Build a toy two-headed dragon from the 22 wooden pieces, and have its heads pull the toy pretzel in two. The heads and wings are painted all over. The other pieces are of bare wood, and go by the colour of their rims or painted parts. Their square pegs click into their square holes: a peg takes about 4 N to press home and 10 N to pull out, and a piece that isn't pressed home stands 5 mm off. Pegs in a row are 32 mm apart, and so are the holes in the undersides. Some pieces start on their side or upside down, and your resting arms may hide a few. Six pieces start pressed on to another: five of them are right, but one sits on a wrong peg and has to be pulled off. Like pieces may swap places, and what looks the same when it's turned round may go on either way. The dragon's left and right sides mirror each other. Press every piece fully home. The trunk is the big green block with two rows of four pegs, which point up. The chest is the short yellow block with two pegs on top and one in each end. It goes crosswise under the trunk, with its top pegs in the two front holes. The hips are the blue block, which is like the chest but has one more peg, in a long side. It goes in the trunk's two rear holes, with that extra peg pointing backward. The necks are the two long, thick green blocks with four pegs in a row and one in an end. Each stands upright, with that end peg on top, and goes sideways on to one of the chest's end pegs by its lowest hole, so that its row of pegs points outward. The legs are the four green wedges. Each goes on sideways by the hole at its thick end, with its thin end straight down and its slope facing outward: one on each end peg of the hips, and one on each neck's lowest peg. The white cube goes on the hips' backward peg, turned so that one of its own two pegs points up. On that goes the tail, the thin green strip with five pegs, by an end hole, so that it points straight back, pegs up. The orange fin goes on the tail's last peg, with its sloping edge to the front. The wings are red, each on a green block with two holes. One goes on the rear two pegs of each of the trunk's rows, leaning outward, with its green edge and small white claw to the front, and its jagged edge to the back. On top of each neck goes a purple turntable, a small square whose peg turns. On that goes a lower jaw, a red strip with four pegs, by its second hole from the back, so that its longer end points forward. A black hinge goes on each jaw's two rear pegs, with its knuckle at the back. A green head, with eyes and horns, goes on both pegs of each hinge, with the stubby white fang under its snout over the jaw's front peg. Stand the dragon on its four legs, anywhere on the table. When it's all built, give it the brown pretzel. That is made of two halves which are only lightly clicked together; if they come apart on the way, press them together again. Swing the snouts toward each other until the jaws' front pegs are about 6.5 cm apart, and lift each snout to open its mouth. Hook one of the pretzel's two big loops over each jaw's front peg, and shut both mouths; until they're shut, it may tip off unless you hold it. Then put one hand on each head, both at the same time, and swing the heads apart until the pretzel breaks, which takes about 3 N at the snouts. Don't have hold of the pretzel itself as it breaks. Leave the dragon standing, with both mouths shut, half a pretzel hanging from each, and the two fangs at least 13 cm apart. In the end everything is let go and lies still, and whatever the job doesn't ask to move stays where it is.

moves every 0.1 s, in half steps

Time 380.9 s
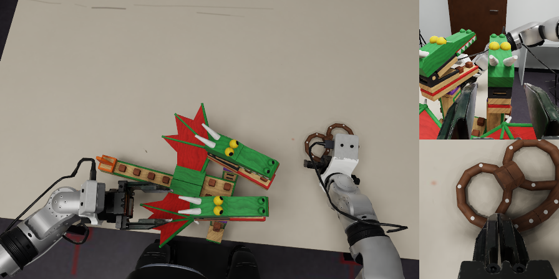C572 R567726311507577564599501488000e567669243 L485668274600493499499499400045e411661242

R483508476
R486508479e504510481
R488508479e504512481
R490504483
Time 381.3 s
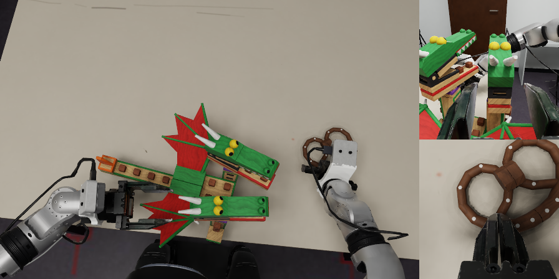C572 R565726308507576565599503486000e568670240 L485668274600493499499499400045e411661242

R493498493
R502490502498498498500
R506490501
R506490503
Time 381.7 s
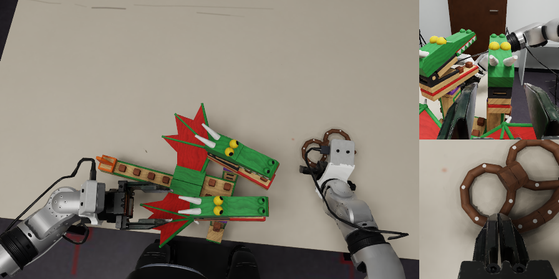C572 R564726307506577563599502488000e568670240 L485668274600493499499499400045e411661242

R504494502
R504496502
R502496502
R502496500
R502496500
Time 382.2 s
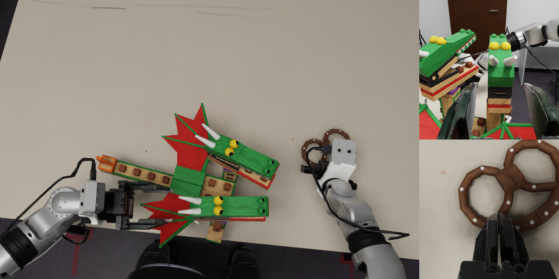C572 R565725307506577563599502488000e568670240 L485668274600493499499499400045e411661242

hold
hold
hold
R500494498
R500488498
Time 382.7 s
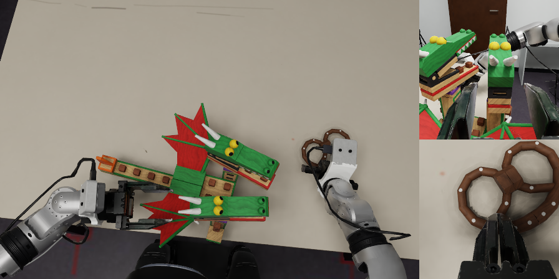C572 R565725307506577563599502488000e568669240 L485668274600493499499499400045e411661242

R504480496497484494500
R505474491497470488500
R510474485494452481500
R514480478491444477500
